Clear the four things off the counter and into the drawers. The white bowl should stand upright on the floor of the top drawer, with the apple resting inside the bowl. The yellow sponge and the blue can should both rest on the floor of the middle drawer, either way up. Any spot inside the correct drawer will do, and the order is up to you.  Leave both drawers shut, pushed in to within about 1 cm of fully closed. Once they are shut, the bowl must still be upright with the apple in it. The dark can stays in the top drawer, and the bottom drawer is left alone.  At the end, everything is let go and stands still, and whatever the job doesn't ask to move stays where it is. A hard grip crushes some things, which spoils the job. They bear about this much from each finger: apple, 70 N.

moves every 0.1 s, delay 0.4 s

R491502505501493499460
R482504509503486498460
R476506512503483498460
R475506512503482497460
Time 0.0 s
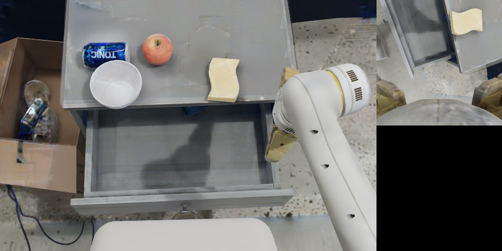C568 R547726346489595528477525406177e555686236

R473507513503482497460
R474507513503482497460
R474506513504482497460
R474506513504482498469
R474507512503482497485
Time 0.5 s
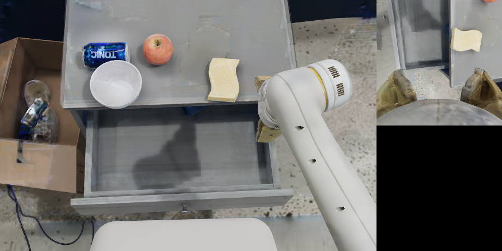C568 R537728351485594530504530405106e555686239

R474507512503482497500
R474507513503481497500
R474507513503482498500
R473506514503482498500
R474506513503482497500
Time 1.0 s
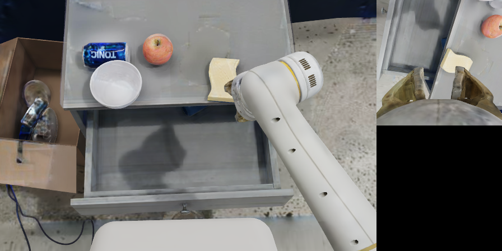C568 R524730357480593530537536414053e555687244

R474506513504482497500
R474506513504482498500
R474506513503482498500
R473507513503482497500
R473507513503482497500
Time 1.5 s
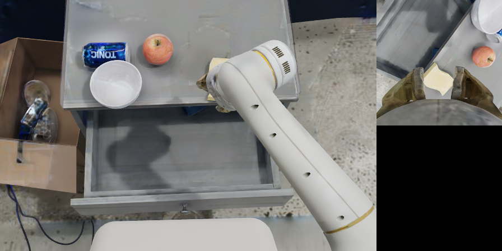C568 R510734364474592529567538437053e554688254

R473506513503481498500
R474506513503481498500
R474507512503482497500
R474507512503482497500
R474507512503483497500
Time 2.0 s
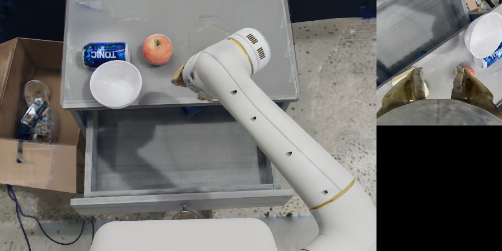C568 R498736369470592526585538463053e552690263

R484505508502490499500
R486504506501491499500
R485503507502489498500
R484504507502490499500
R489503505501493499500
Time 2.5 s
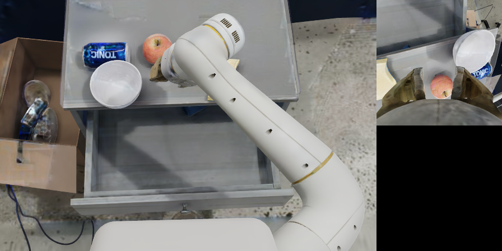C568 R486739375467592522594535493053e549692274

R491502504501494499500
R491502504501494499500
R493502503500495499500
R493502502500496500500
R494502503501497500500
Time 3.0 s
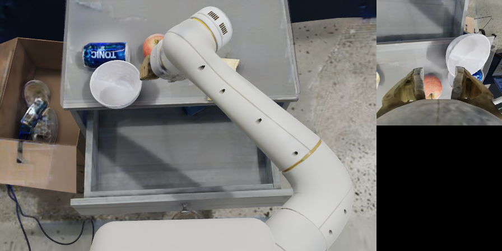C568 R480740378466592519594533509053e547694280

R494501503501497500500
R494501502501496500500
R494501502500496499500e494498503
R496501501e495497502
hold
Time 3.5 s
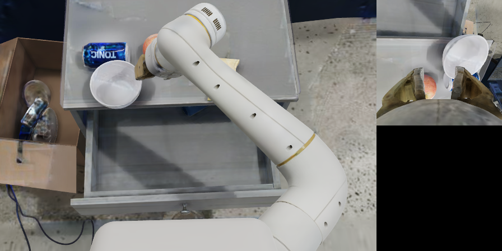C568 R477741379466592518594531516053e545695283

hold
hold
hold
hold
hold
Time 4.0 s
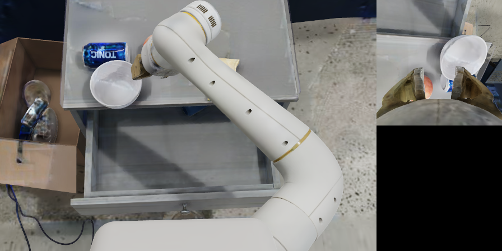C568 R475741380466593517593531520053e543695285

R495510502
R490520503
R488528503
R487530503
R489528503
R491524503
R495516502
R499507500500499500460
R500502500500500500460
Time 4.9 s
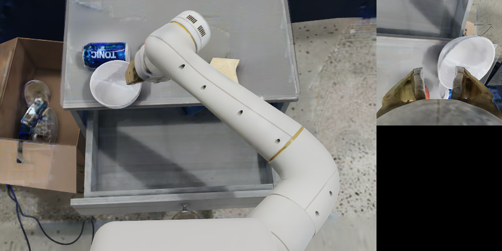C568 R470752381466592517593531520053e543695287

R500501500500500500463
R500501500500500500482
hold
hold
hold
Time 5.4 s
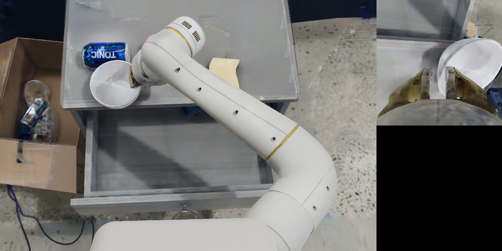C568 R468757382466592517593531521012e542696288

R500492497
R500484494
R499480492
R499480492
R499487496
R499494499
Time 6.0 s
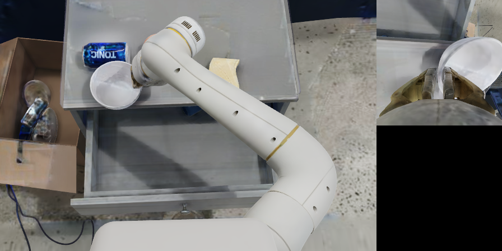C568 R469756381466593517593530520006e543696288

hold
hold
hold
R502500488
R502501476500502500496
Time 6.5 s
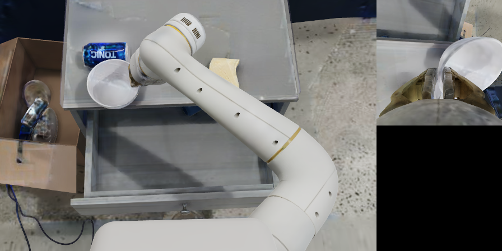C568 R468750379466592517593531521006e543695285

R505503470500503500496
R507506468500503500496
R510511470
R512514473501502500496
R515518477501503500496
R516520479500503500496
R517522482500503500496
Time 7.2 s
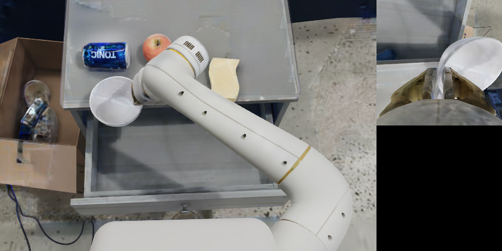C568 R471754365466592518594531516006e547691273

R517524485
R518525488500502499496
R518526489
R518526491500502500496
R519527493500503500496
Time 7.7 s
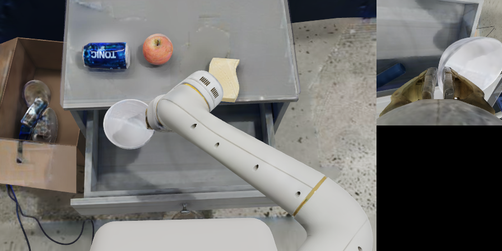C568 R478764356467592520594531512006e551689261

R519527495
R518528496500501500496
R518529497500502500496
R519530497
R518530497499502500496
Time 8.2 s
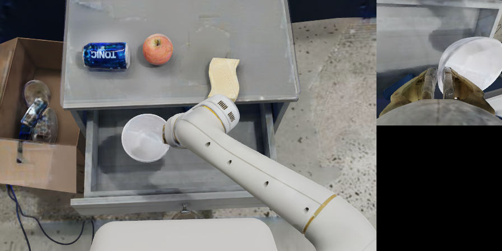C568 R488777352468592521595531509006e553689255

R518530497
R514532498
R511533499500501500496
R506521499
R503518499
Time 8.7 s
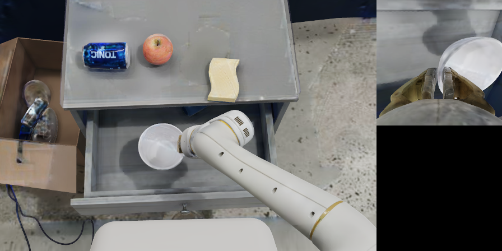C568 R497791351468592522595531506006e555690255

R501520500
R501521498
R500514499
R500512500
R500511500
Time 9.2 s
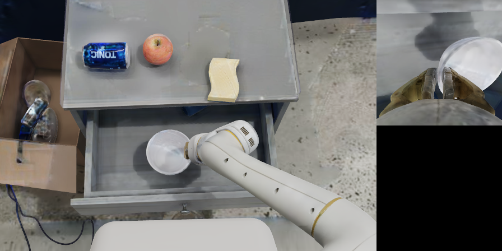C568 R500803351468592523595531505006e556691259

R501510499
R501508500
R500507500
R500507500
R500507500
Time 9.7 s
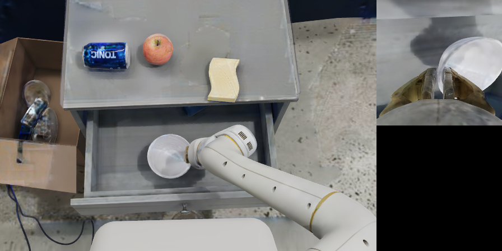C568 R500810351468592523595531505006e556693263

R500506500
R500505499
R501504500
R500502500
hold
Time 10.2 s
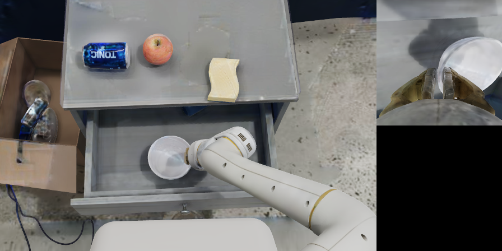C568 R500813351468592523595531505006e556693264

hold
hold
R500501500500500500530
R500501500500500500530
R501501500499500499520
hold
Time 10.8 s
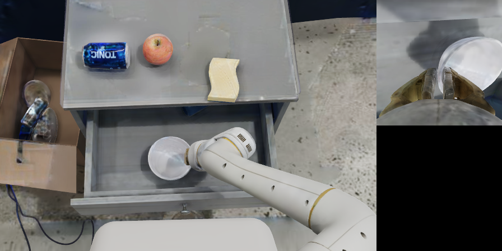C568 R500814351468592523595531505006e556693265

hold
hold
hold
R505485496
R509470492
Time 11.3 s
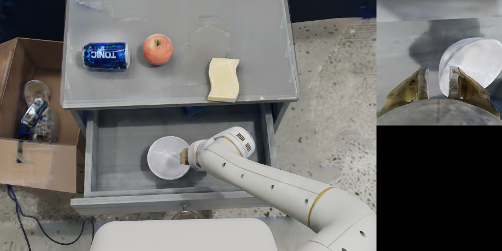C568 R500814351469592522595531505034e556693264

R501452497503497499540
R490444501505493497540
R479442507506490495540
R473444512507489494540
R472446518507487494527
R475447522507487493511
R479450529507488493500
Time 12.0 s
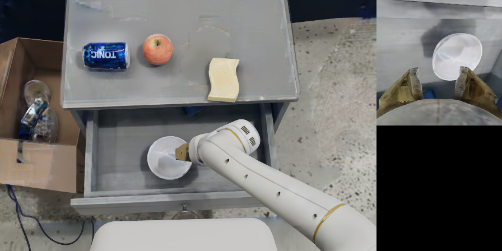C568 R499792350472593523596526514081e555690255

R481451532507487494500
R485456538506487494500
R488460542506487494500
R491468541505489495500
R494474539504491495500
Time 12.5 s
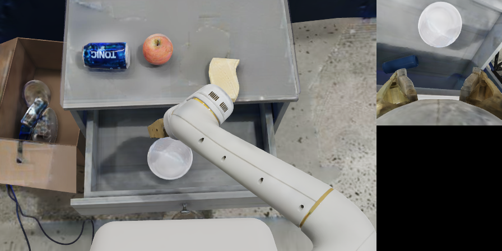C568 R489768360477593528593512536108e552689259

R496479535503492496500
R496483532503493497500
R498484531503494497500
R498484531503494496500
R498485529503494496500
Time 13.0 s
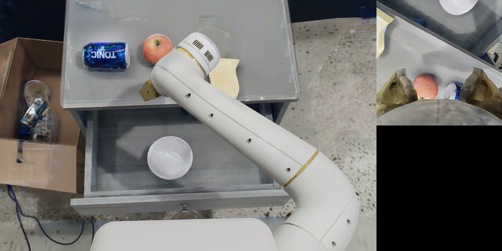C568 R484750380481592533583498555108e547692275

R497486527502494497500
R498492515501497499500
R498499505
hold
hold
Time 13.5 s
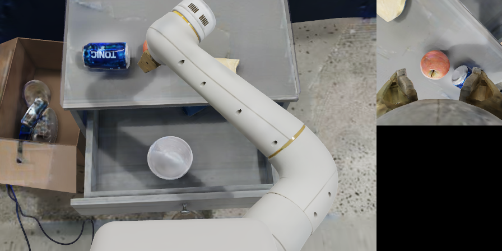C568 R483740397483591537575488565108e541695288

R498510504
R496519508
R496527509
R495528509
R495528509
R495527509
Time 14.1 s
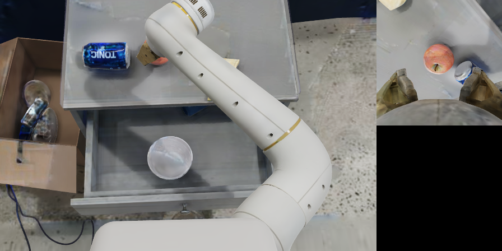C568 R482742400482591537575488565108e540696291

R495525508
R496522507
R497514504
R499506501499500500460
R499501499500500500460
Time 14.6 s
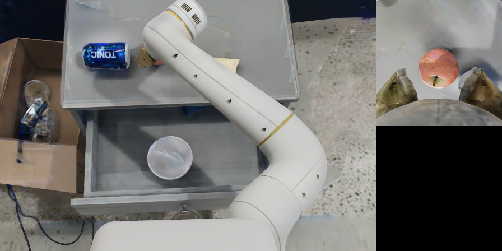C568 R480755405482591537575488565108e539699295

R500500499500499500464
R499500498500499500481
R499500499500500500484
R499500499500500500485
R499500499500500500486
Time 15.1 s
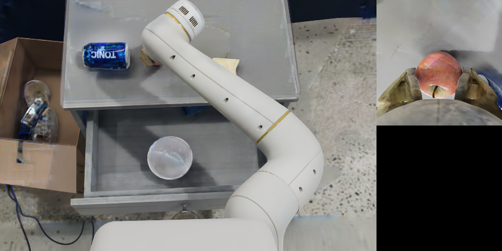C568 R479760407482591537575488565075e538700297

R499500499500500500486
R499492496
R500484493
R500479493
R499478494
R499486497
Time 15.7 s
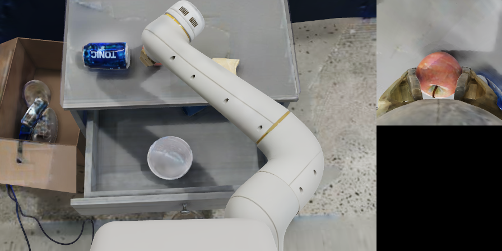C568 R479759406483591537575488565072e538700297

R500492501
R500496501
R501497501
R501498501
R501498501
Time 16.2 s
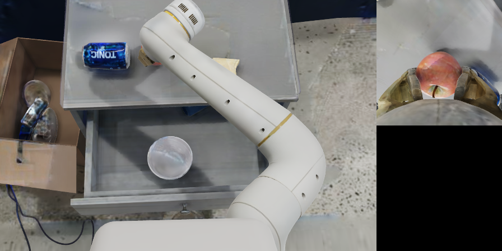C568 R479753403483592536575488565072e539699295

R501498501
R500498501
hold
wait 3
R501500488499502500490
R502500475498505500490
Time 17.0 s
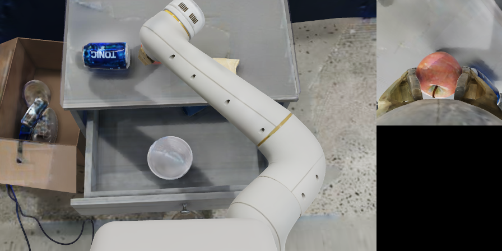C568 R479752403482591537575488565072e539698294

R503499467498506500490
R503498465498506500490
R502499464498506501490
R502500464498506501490
R503502464498506500490
R503503464498506500490
R503506465497507500490
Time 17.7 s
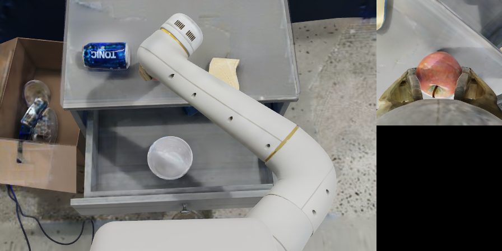C568 R480753390486593535581491558072e542694285

R503508466497508500490
R503512467497508500490
R503514468497508501490
R503518470497509501490
R504521472497509500490
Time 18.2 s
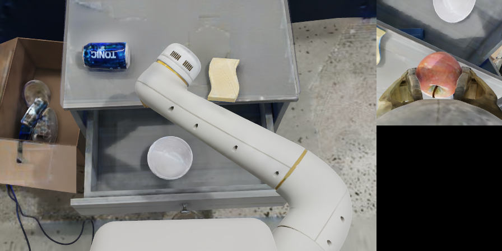C568 R483756370490594531589494545072e546690271

R503526476496509500490
R503528479496509500490
R503531483496508500490
R503532486497508500490
R503535490497508500490
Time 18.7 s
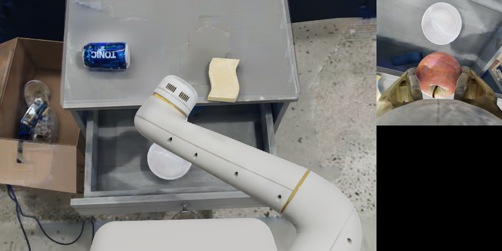C568 R484764357494596528595497531072e548688263

R503537492496508500490
R502538495496508500490
R502537498496507500490
R501538498497504500490
R500537498498502500490
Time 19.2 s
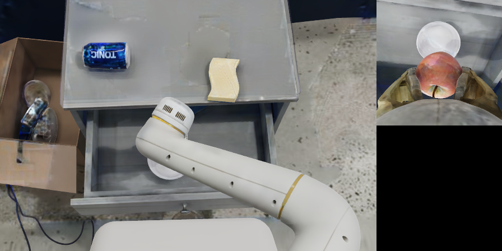C568 R486780350497597523599500514072e548688263

R500523498
R500520498
R499522499
R500523497
R499516498
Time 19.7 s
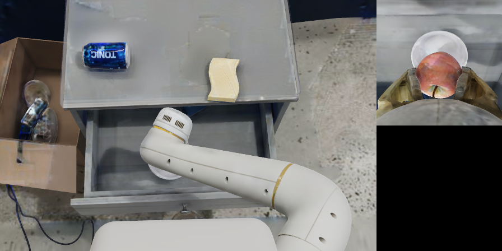C568 R487798350499598519600500505072e547691271

R499513498
R499512498
R499512498
R499510498
R499508498
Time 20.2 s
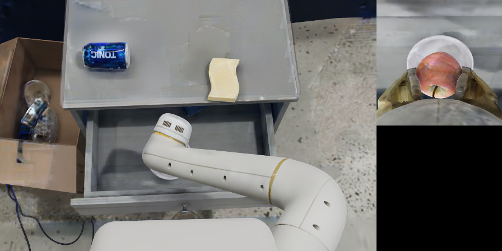C568 R487805350499598520600500504072e546692275

R499507499
R499507499
R499508498
R500507498
R499505498
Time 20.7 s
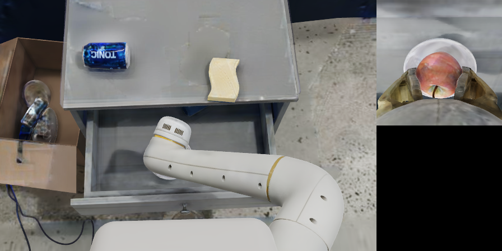C568 R487810350499598519600500505072e546693277

R499503498
R499502498
R499502499
R499502499
hold
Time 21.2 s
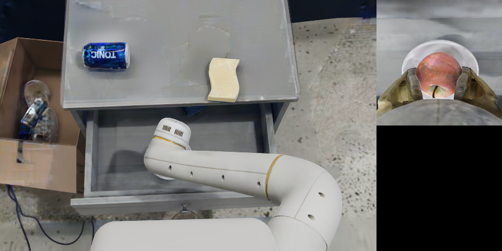C568 R487812350499598519600500505072e545693278

hold
hold
hold
R500500500500500500514
R500500500500500500512
R500500500500500500507
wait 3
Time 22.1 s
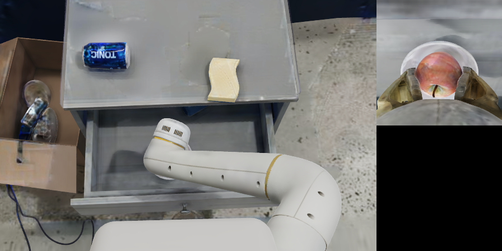C568 R487812350499598519600500505083e545693278

R500484497
R501469494
R505459489501501500463
R511459482501501500463
R516472477502500500477
R520486475502501500495
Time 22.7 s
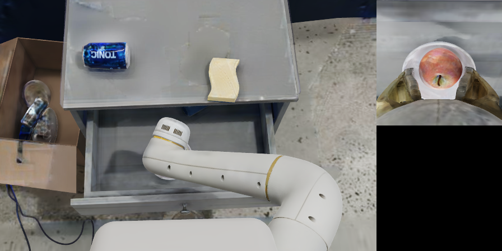C568 R487806348499598518600500505083e546692274

R523494472
R523495472
R523496472
R523496472502500500500
R523496472
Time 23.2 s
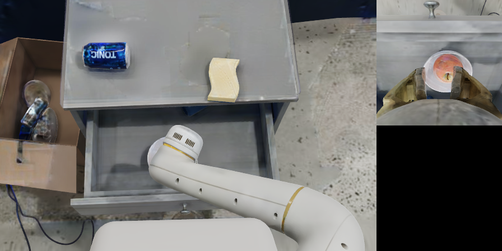C568 R494796337499598519600500505046e549688256

R524495471
R523496472
R523497472502501499500
R520507475
R519516478
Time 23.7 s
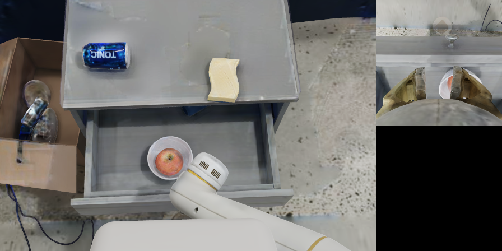C568 R506794321498598520600501506046e549685232

R512526487
R507532495501501500500
R502525506
R501514514501500499500
R499506520
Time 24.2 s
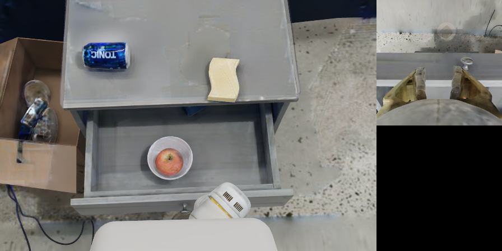C568 R515799311499598522600500505046e547685218

R499502522501500501500
R499501528
R499500536502500501500
R499500538503500501500
R499500537503500500500
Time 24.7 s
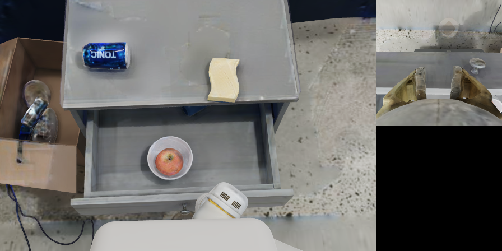C568 R516807316499597524600499505046e548685228

R499500536
R498500537502500501500
R498501538503500501500
R498500538
R498500537502500501500
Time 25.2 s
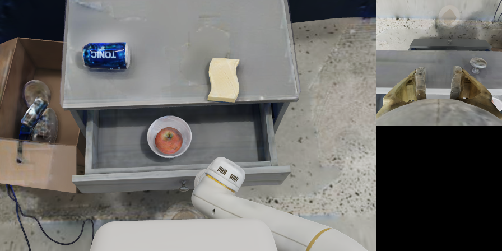C568 R515807334499596528600499505046e551686243

R498501536503500501500
R499501522
R499500519
R501500521501501500500
R500501522
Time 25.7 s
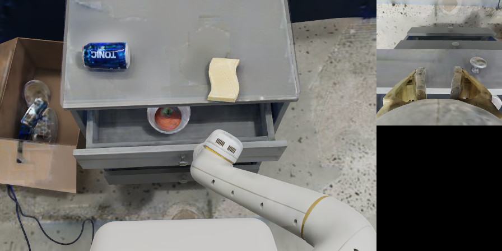C568 R514807352499595532600500505046e552689258

R500500516
R500500512501500500500
R501500511
R501500511
R501500509
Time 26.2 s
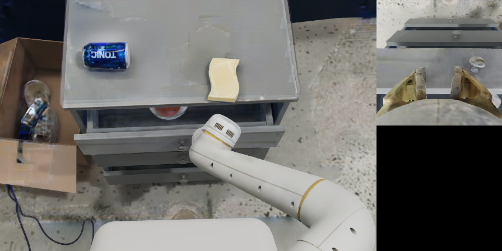C568 R513807362498594534600500505046e552691266

R501500508501500500500
R501500507
R501500507
R501500507
R501499507
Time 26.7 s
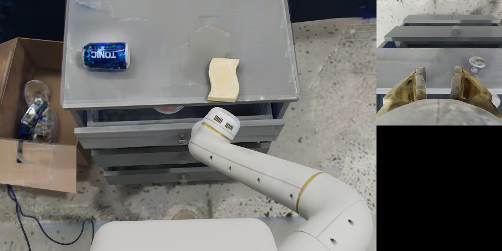C568 R513807367498594534600500505046e552692270

R501499504
R501500502
R501500502
R501499502
R501499502
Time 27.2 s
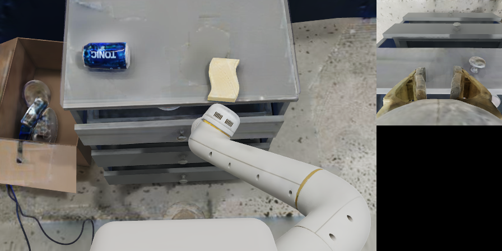C568 R513807369498594535600500505046e551692272

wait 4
R501509490
R501517481498500500500
R500523473495500499500
R498525473495500500500
R496529477496500500523
R495532481496500500523
R490535487498499500512
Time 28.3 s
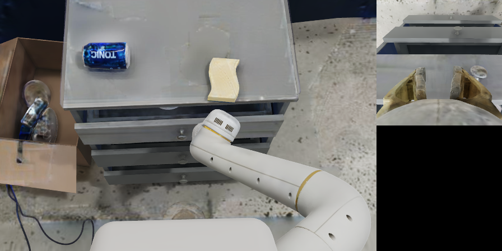C568 R513811365498594534600500505046e551693272

R487535493501499500500
R484535496501499500500
R484535498501499499500
R483536499501499500500
R483536499501499500500
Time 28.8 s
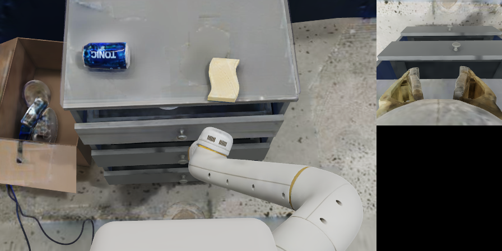C568 R511826358498595531600500504068e550695278

R484536499501499500500
R484536498501499500500
R487536499501500499500
R487537500501500499500
R488537502
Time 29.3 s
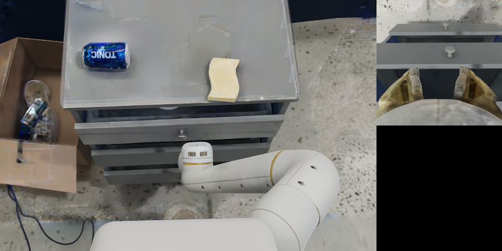C568 R503842360498593536600501504068e546702293

R490537503500499500500
R493537505
R495537506
R499534507
R501532507
